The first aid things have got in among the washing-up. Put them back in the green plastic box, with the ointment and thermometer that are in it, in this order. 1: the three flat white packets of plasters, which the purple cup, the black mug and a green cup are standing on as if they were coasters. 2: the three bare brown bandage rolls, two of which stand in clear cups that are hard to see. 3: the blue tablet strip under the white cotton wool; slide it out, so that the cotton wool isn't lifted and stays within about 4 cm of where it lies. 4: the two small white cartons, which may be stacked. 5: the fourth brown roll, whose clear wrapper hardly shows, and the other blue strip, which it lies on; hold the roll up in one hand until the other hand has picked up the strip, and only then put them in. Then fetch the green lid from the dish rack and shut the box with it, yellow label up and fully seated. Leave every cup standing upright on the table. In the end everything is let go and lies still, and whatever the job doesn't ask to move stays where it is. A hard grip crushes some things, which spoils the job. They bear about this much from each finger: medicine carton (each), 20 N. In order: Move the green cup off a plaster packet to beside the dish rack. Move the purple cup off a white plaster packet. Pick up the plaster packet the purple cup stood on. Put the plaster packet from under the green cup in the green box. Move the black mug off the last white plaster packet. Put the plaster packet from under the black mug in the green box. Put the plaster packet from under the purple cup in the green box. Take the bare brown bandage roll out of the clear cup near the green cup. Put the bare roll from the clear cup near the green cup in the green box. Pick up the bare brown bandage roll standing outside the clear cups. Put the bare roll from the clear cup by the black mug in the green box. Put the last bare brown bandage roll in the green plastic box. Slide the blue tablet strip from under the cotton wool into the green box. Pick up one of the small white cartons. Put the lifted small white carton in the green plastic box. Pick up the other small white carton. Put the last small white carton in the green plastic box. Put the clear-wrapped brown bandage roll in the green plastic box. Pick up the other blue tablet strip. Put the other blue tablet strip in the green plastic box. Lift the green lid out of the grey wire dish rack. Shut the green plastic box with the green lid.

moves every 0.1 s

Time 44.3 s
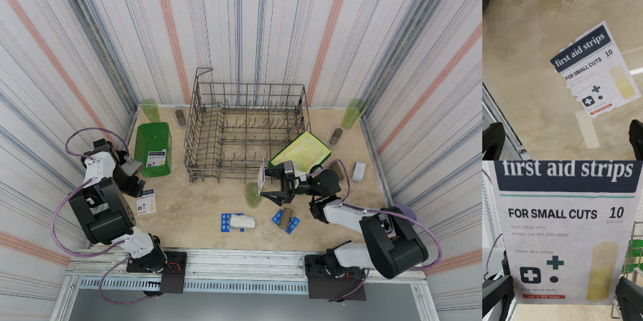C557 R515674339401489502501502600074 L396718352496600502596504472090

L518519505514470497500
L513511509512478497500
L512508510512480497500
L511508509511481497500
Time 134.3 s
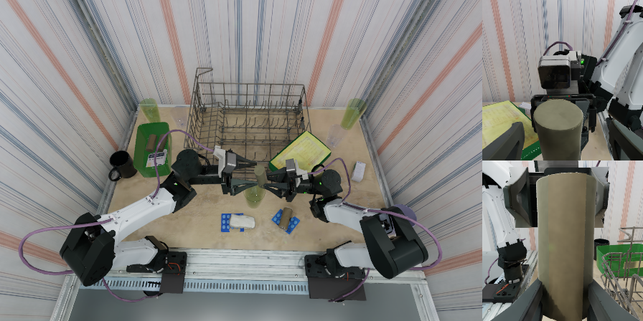C557 R515672339401487501501502600029 L512657338600497500500499400062

L508505504500501500500
R500500500500500500504 L509505503
L509503503501501500500
L508501503
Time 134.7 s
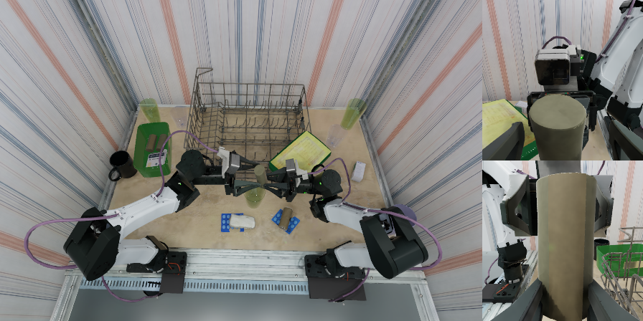C557 R515672339401487501501502600029 L515659338600498498498498400062

R500501500500500500490 L505499504
L503497504
R500500500500500500504 L502495504
L502496504
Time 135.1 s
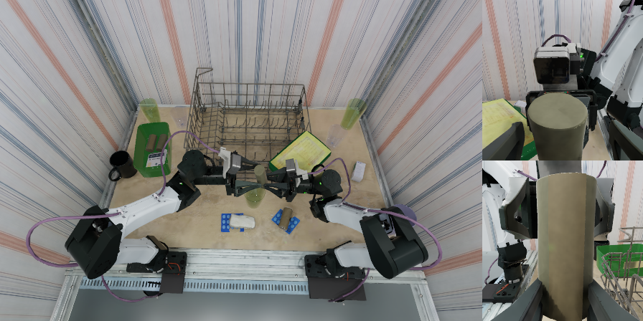C557 R515672339401487501501502600029 L515660338600498498498498400062

R500500500500500500490 L502496504501499499460
L502496504501499499460
R500501500500500500504 L502496504501499499479
R501501502 L503497502501501499493
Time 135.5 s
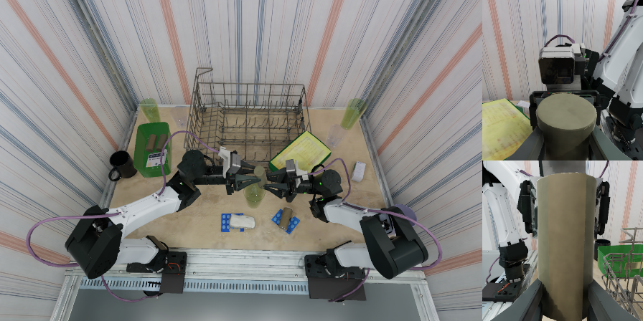C557 R515672339401487500500502600029 L515660339600498499499498400029

R500501502499501500490 L503497502501501499493
R500501502 L503496502501501499493
R500501501 L502497501
R500501501499501500504 L502497501
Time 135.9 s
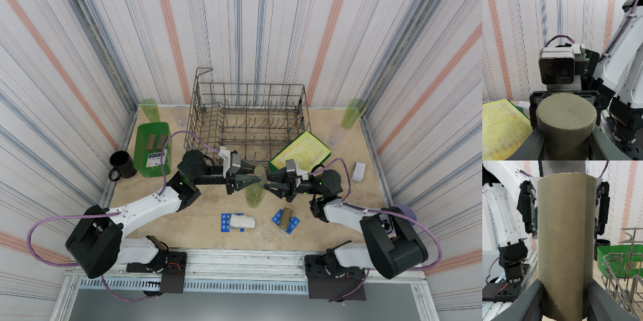C557 R515672339401487500500502600029 L515660339600498499499499400029

L502497501
R500501501499501500490 L502497501
L502497501
R500501501499501500504 L502497501
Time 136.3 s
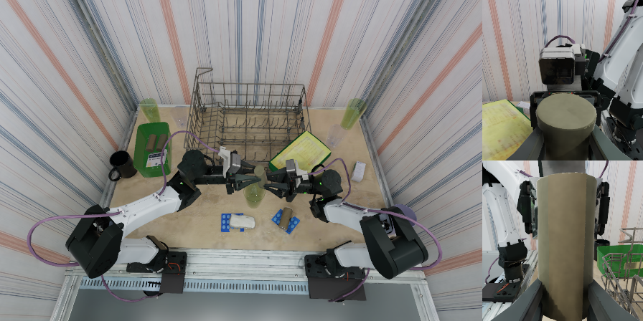C557 R515672339401487501500502600029 L515660339600498499499499400029

L502497501
R500501501499501500490 L502497500
L502497500
R500501501499500500533 L502497500501500500504
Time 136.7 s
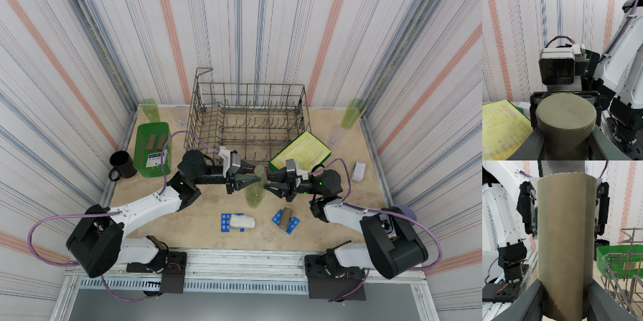C557 R515672339401487501501502600035 L515660339600497499499499400029

R500501501499500500534 L502497500501500500490
R500501500499500500522 L502497501
L501497502501500500504
L501497502
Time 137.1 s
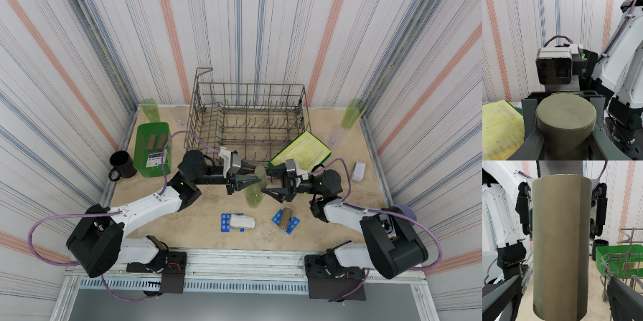C557 R515672339401487501501502600062 L515660339600498498498499400029

L501497502
R514502500500500496500 L487497503
R528503500500500493500 L473498503
R530506498498501491500 L460500503498496502490
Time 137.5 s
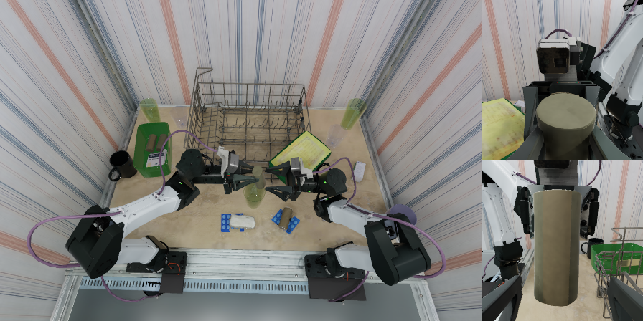C557 R520670340401488505505500600062 L512660340600498498498499400029

R522512493496501490500 L452501503496492504490
R512518490492500490500 L455501500494491505504
R507521492489504491460 L456508501490490508500
R504522496487507493460 L456517504487489510490
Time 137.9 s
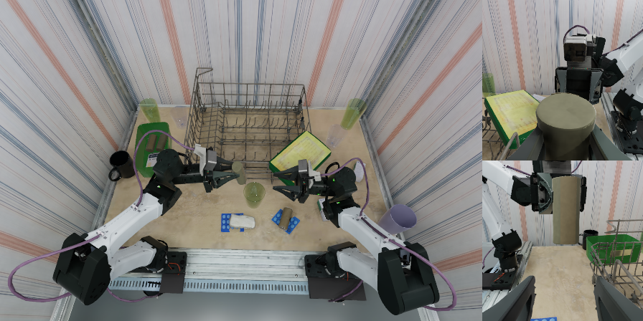C557 R525670338401494509509501600033 L497657342600500508508497400029

R502521498487510494460 L458522506485488511490
R499523500486513495477 L458523504485488511504
R496525499485515495490 L457523503485489511500
R495527499485515496500 L458519502487489510490
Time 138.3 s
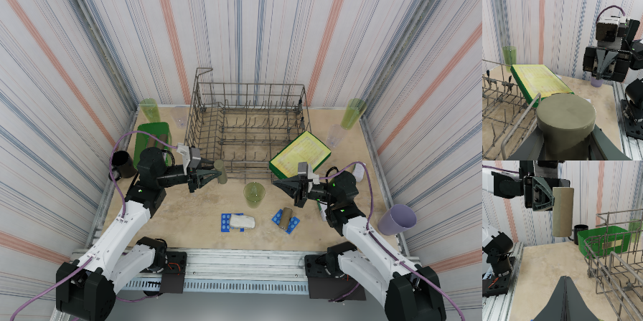C557 R524670336402497521521507598000 L484662346597511522524486404029

R495528501485516496500 L458513501488489509490
R495530503485518495500 L458509498489490509504
R495528504485518496500 L460508496490491509500
R496529504485519496500 L460510496489491509500
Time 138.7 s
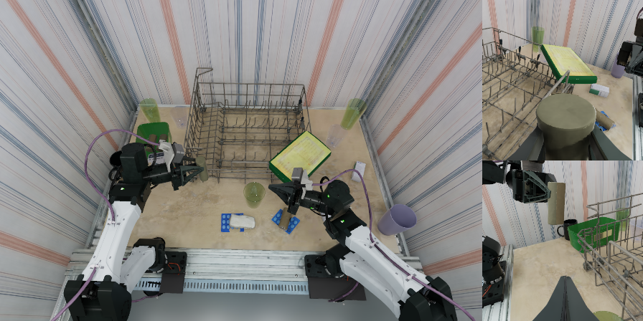C557 R521673335406501534534515593000 L469664350591521536540482410029

R497531506485520496500 L461513495487492508490
R498531506486518496500 L465514495487493507490
R499532506486519496500 L466516497486492507504
R499532505487520495500 L467515497486492507500
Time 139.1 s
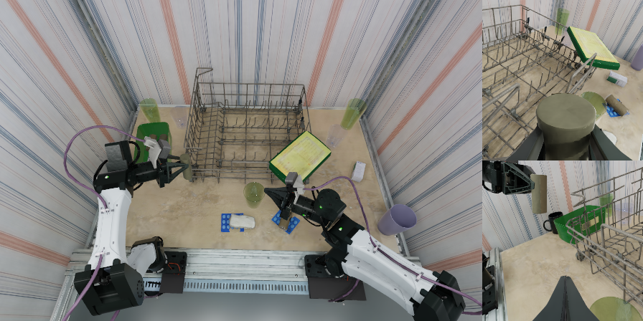C557 R518678334412507547547523585000 L456667354584533544552476418029

R499530503489518496500 L471511497489492506490
R500533504489519495500 L469510501489490508490
R500538505488521493500 L468512504487489509490
R500536504489518493500 L471510505488490508490
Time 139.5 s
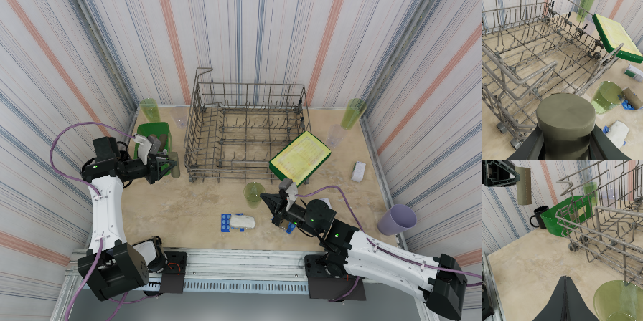C557 R515684332419514557559528576000 L446670358575543550563474427029

R501542504488519492500 L470511509488489508504
R502544504488520492500 L470513512487488508490
R501540500490517493500 L472511512488488508493
R501541500490517494500 L470512517488486508493
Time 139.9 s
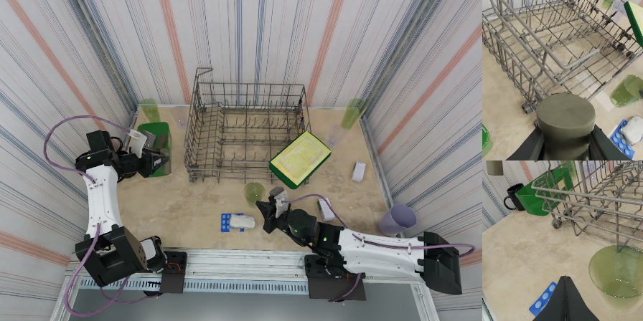C557 R512696331431530566572529563000 L438674364566553553572473437029

R501540501490518495500 L469511522488485508493
R500536499491517496500 L468510525489485508490
R497532499491517498500 L469510530490484508490
R494526500492517500500 L471511532490484508490
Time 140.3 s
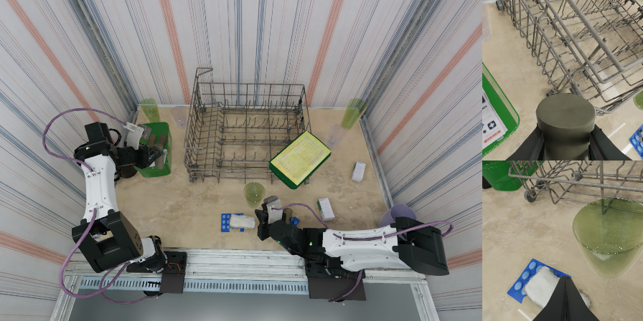C557 R512710329445543571583526549000 L430678373554563555582473450029

R492522500492517500500 L472509533490485508490
R490523500492516500500 L475509536491485509504
R490525500492515498500 L476509538491485509500
R490530500492515496500 L477510539491484510490
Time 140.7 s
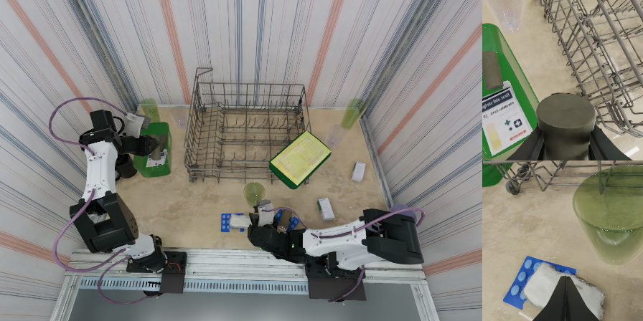C557 R507717329455550574589528535000 L424682385542572555590475463029

R496522500494511497500 L476510540491484510490
R502514500496507498500 L476511540491483510490
R507507500498504499500 L476510540490483510490
R506506500500503498500 L481507527493487508490
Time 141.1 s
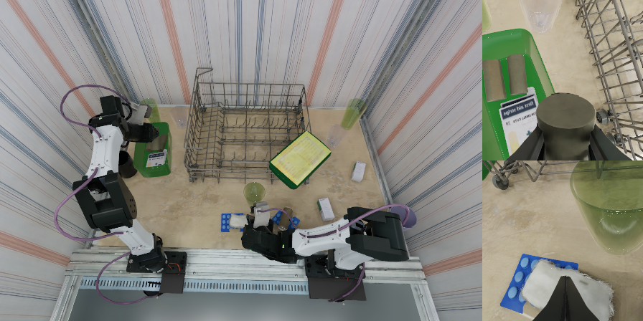C557 R505720329460553575591530528000 L420686399529579553595480477029

R505505500500502497500 L480507526493487508504
R505505500500502497500 L479509526491486508490
R504505500500501497500 L478510535490485509493
R504505500500501497500 L484512521490488506493
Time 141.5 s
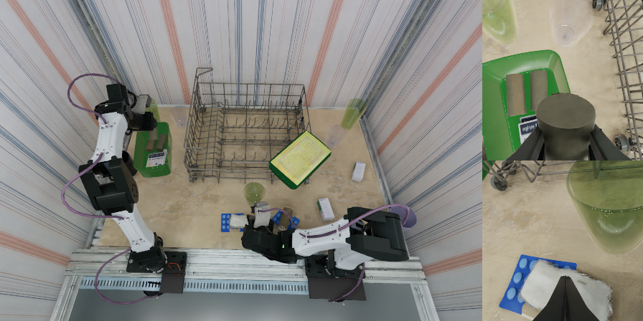C557 R506721329461553575592530527000 L415687411518583553598486488029

R503505500500501497500 L482517515488487507493
R503505500500501497500 L480517512487487507490
R503505500500501497500 L479516517488487508490
R503505500501501497500 L483517510489489506504
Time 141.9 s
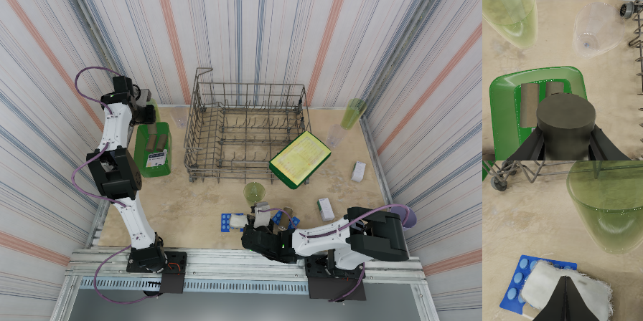C557 R505720329461553575592530526000 L411691420508586550600491499029

R504505500501500496500 L484518501488490505500
R503505500501500497500 L484516498489491505490
R503504499500500497500 L485513498491492505490
R503505499500500497500 L487514496491493505490
